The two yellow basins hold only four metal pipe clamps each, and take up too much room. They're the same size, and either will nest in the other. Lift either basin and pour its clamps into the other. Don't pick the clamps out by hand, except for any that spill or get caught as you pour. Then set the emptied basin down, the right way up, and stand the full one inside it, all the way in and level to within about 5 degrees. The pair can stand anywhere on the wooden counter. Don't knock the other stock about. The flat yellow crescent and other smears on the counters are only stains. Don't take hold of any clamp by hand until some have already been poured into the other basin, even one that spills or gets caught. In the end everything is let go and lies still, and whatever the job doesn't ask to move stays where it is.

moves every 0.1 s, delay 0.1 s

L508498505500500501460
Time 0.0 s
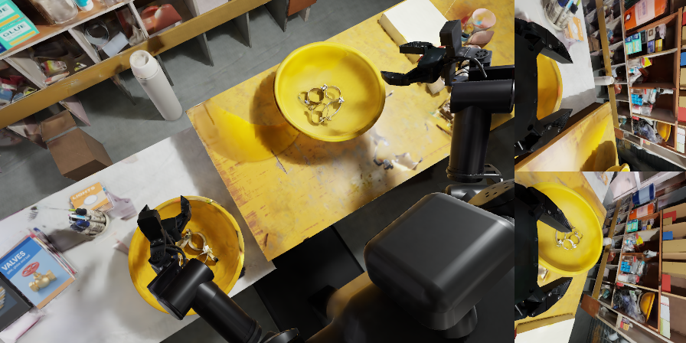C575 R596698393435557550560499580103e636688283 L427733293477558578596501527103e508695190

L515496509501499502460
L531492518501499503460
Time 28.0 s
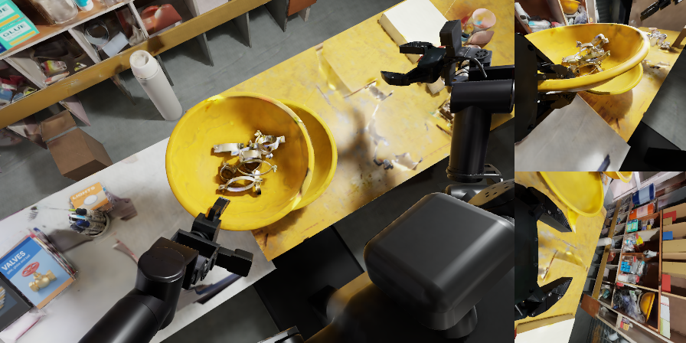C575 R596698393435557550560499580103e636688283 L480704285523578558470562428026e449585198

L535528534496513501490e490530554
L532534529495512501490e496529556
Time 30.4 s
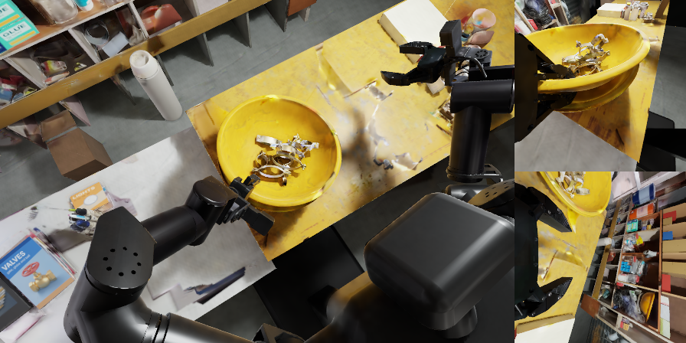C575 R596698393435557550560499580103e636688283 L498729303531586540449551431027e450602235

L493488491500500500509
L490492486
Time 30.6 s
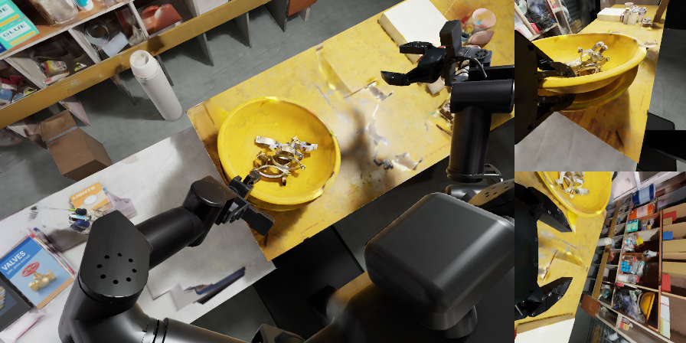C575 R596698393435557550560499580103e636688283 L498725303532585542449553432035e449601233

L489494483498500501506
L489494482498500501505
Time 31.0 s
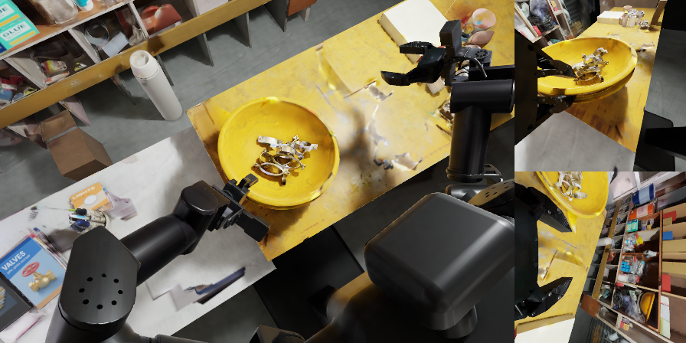C575 R596698393435557550560499580103e636688283 L495720300532585542449553433040e448597227

L486500479497499501507
L486500478497499501500
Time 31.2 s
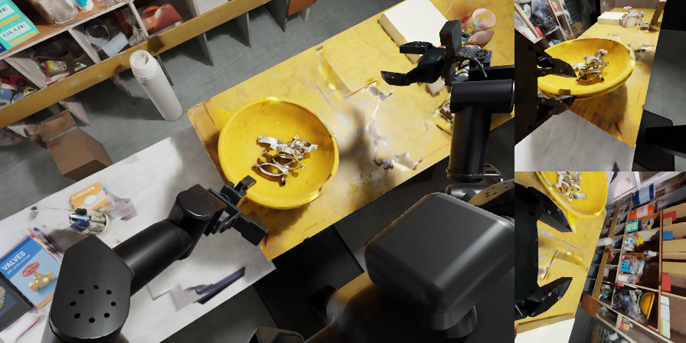C575 R596698393435557550560499580103e636688283 L493719297532585542449553433044e448595224

L485498477497500501507
L484496476497500501505
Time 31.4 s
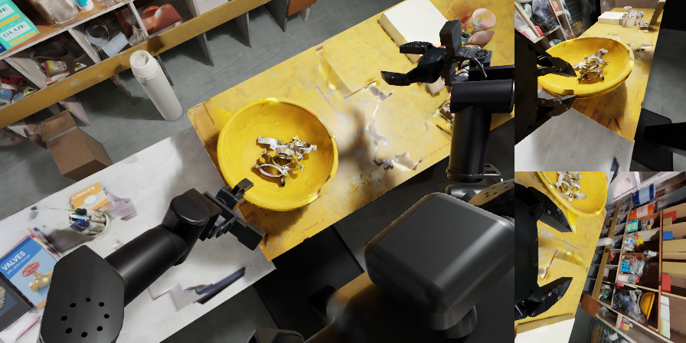C575 R596698393435557550560499580103e636688283 L491717294532585542448553432048e447594221

L481488474498499501506e496492465
L480483471498499501505e497490458
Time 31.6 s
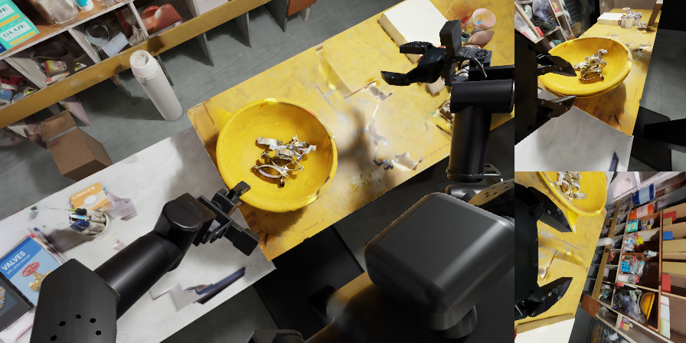C575 R596698393435557550560499580103e636688283 L489715291532585542448553433051e447592216

L483482477
L486484482498498501500
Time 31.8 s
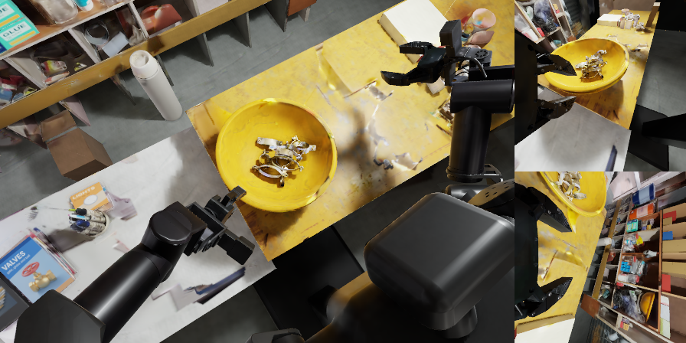C575 R596698393435557550560499580103e636688283 L485709286532585542448553433055e447589207

L491494487497499501500
L494502490497499501500
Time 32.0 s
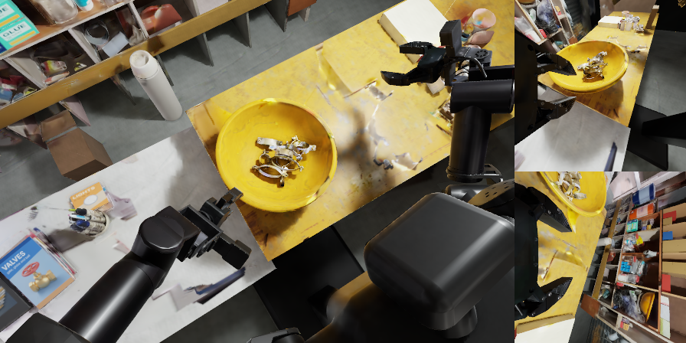C575 R596698393435557550560499580103e636688283 L484706285532585543448553433055e447588204

L496508491497499501500
L496509491497499501500
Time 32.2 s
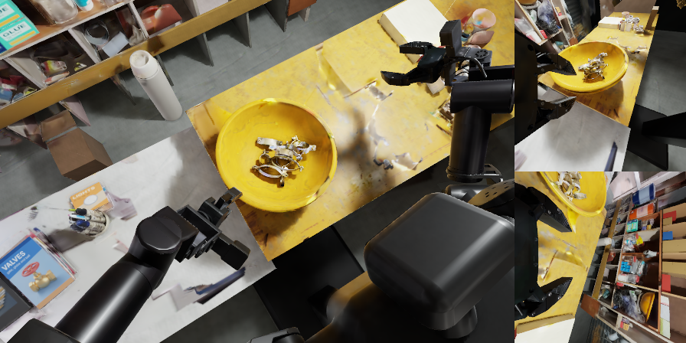C575 R596698393435557550560499580103e636688283 L484705285532585543448553433055e447587203

L497509490497499501500
L497509490496499501500
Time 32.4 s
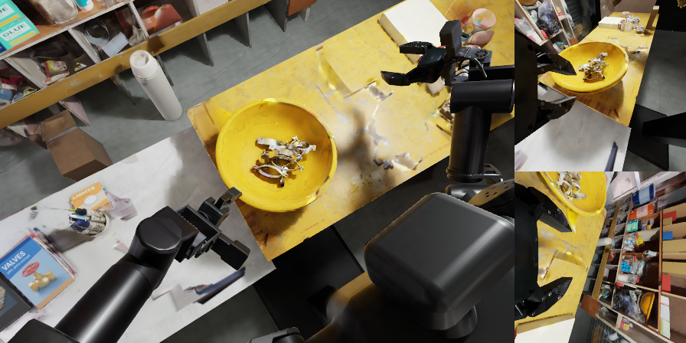C575 R596698393435557550560499580103e636688283 L484705285531585543448553433055e447587203

L499506493
L499503497
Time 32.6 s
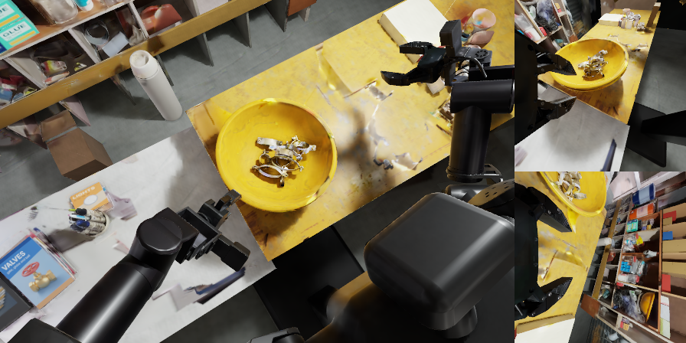C575 R596698393435557550560499580103e636688283 L483707283531586541448551432055e447587203

L499502498
L499501499
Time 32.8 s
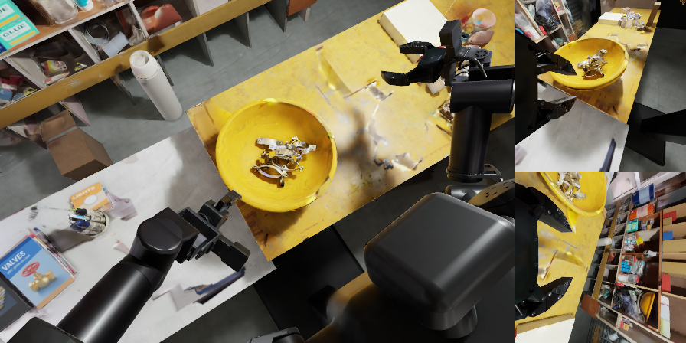C575 R596698393435557550560499580103e636688283 L483707283531586540448551431055e447587203

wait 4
L501503502500500500460
L501506503500500500460
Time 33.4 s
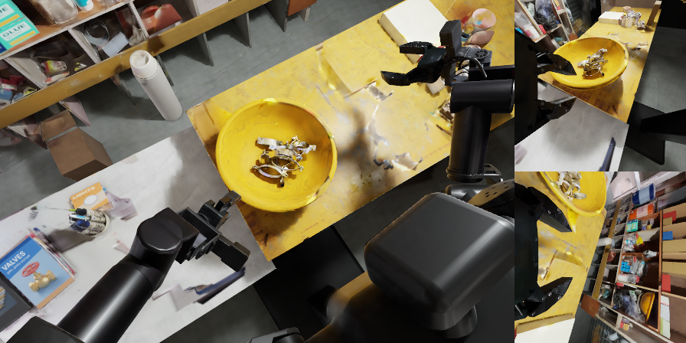C575 R596698393435557550560499580103e636688283 L483708283530586540448550431047e447588204

L502510507501500500460
L503513509501500500472
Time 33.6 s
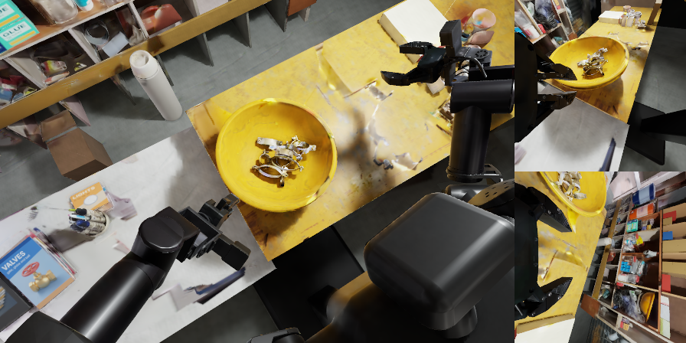C575 R596698393435557550560499580103e636688283 L483709284530586540448551431023e447588205

L505516509500500499484
L505517510499500499495
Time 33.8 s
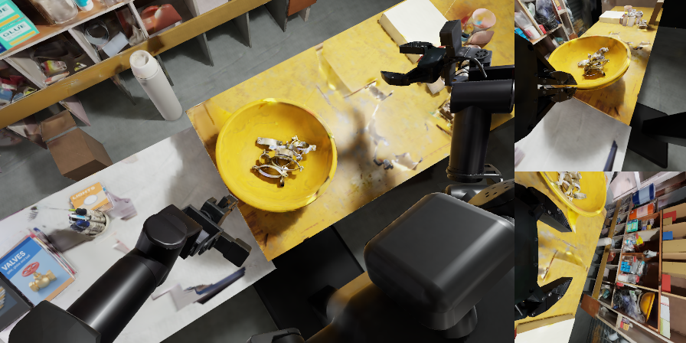C575 R596698393435557550560499580103e636688283 L484712286531586541449551431000e446591209

L505515509
L505513508
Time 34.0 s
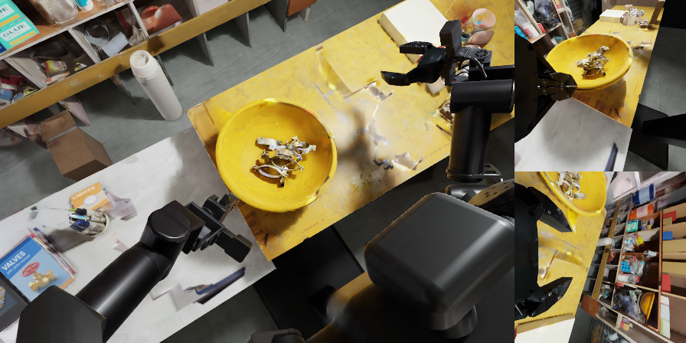C575 R596698393435557550560499580103e636688283 L485715288531586541449551431000e446592212

L504511506
L503509506
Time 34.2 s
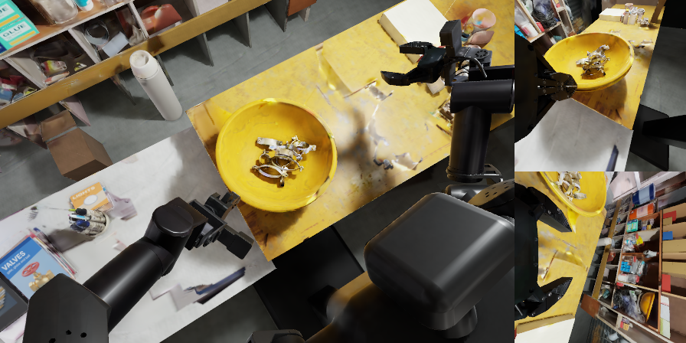C575 R596698393435557550560499580103e636688283 L485717290531586540449551431000e446594215

L503508504
L503508504
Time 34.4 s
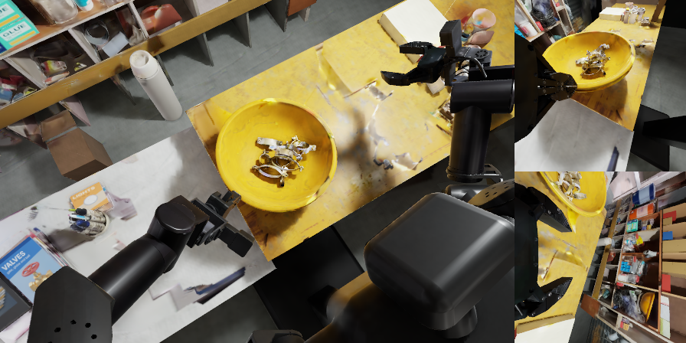C575 R596698393435557550560499580103e636688283 L486718290531586540449551431000e446595216

L503508503
L503508504
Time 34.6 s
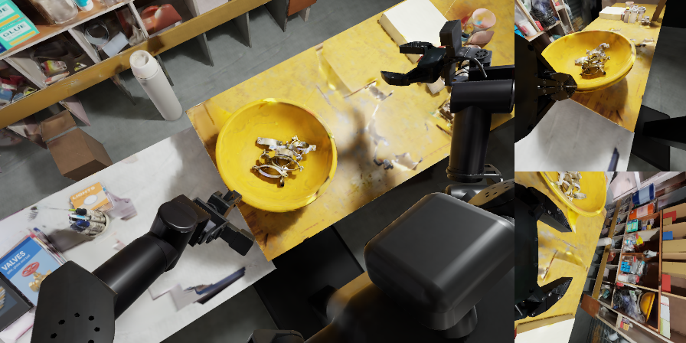C575 R596698393435557550560499580103e636688283 L486720291531586540449551431000e446596218

L503508503
L504508503e498509504
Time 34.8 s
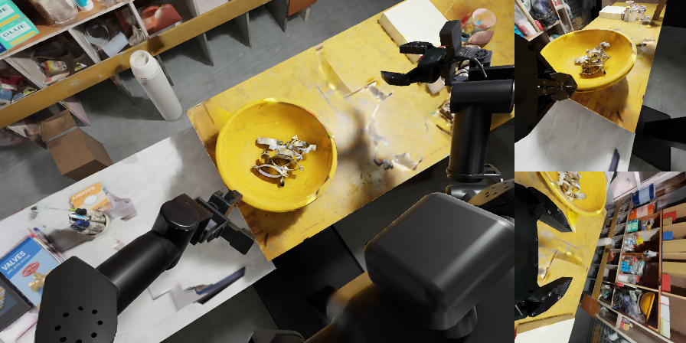C575 R596698393435557550560499580103e636688283 L486721292531586540449551431000e445597219

L504507502
L504506502
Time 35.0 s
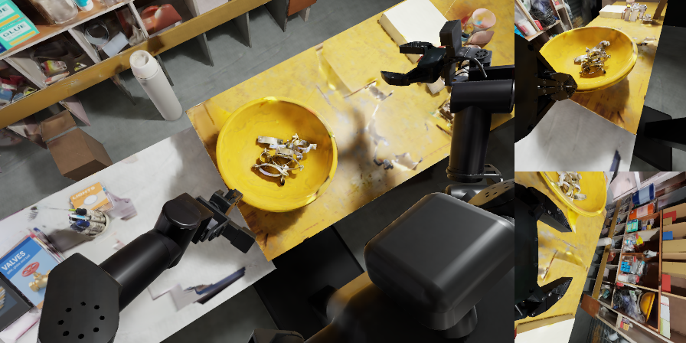C575 R596698393435557550560499580103e636688283 L487723292530586540449551431000e445598220

L503505501
L503504500
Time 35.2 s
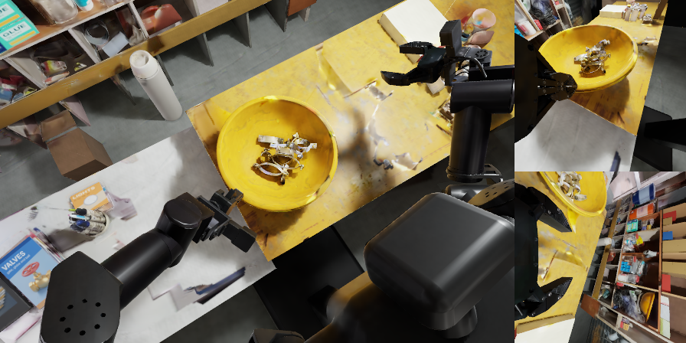C575 R596698393435557550560499580103e636688283 L487724293530586541449551431000e445599220

L502502499
L502501499
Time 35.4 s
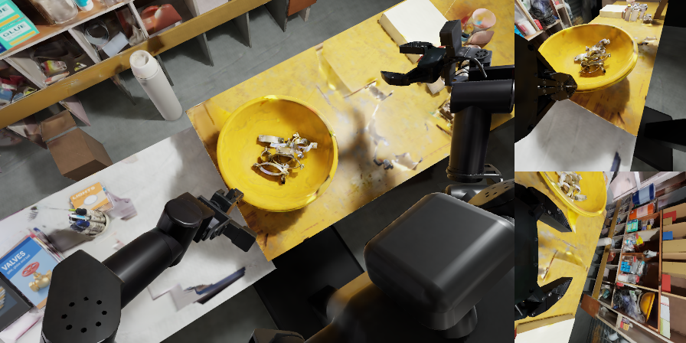C575 R596698393435557550560499580103e636688283 L487724293531586541449551431000e445600221

L502501499
L502501499
L502501499
L502501499
L502501499
L502501499
L502501499
L502501499
L502501499
L502501499
L502501499
L501498498
L501496497
L499492496
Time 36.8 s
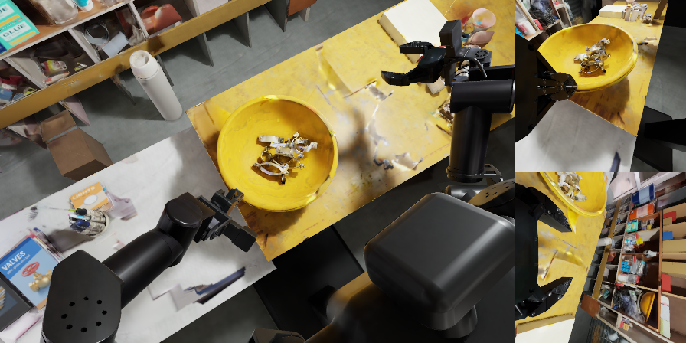C575 R596698393435557550560499580103e636688283 L487724293531586540449551431000e445599220

L497489496
L496486496
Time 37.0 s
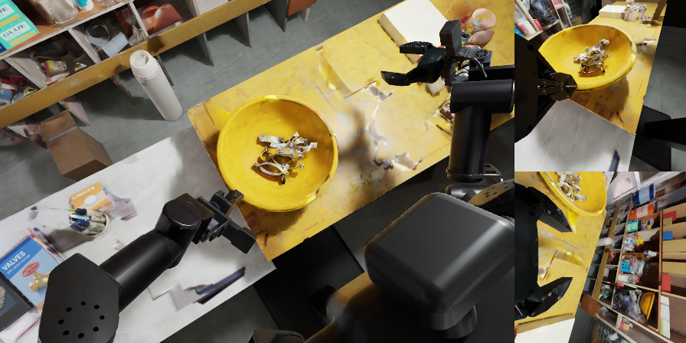C575 R596698393435557550560499580103e636688283 L487723292531586540449551430000e445598219

L496484495
L495480492501501500526
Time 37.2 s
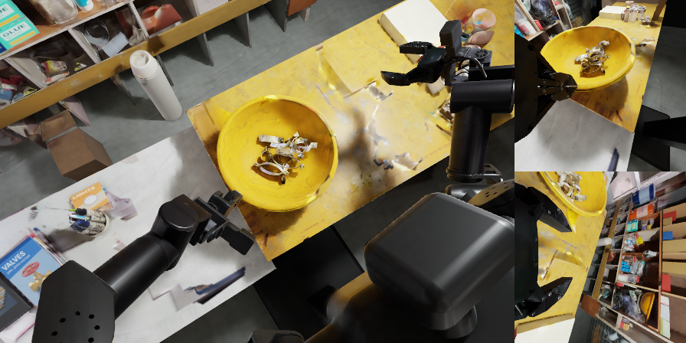C575 R596698393435557550560499580103e636688283 L486720291531586540449550430000e445597216

L495476488501500500526
L494474487501500500540
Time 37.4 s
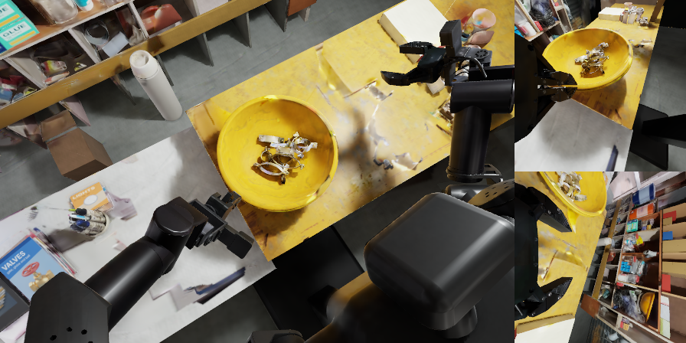C575 R596698393435557550560499580103e636688283 L485717288531586540449550431010e445594213

L495472487501500500534
L495477491501500501528
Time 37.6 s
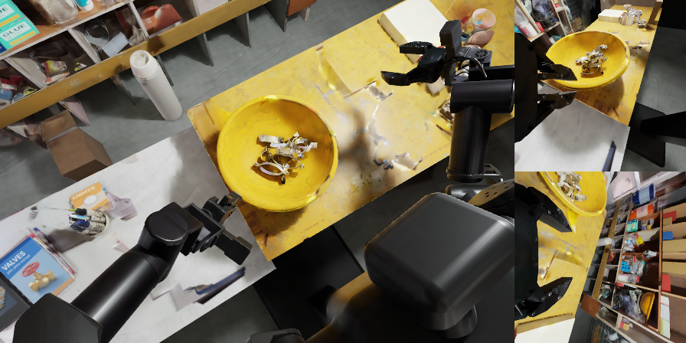C575 R596698393435557550560499580103e636688283 L484712285531586539449550431034e446592207

L497481494502500501515e501496476
L499489497501500500507e500500484
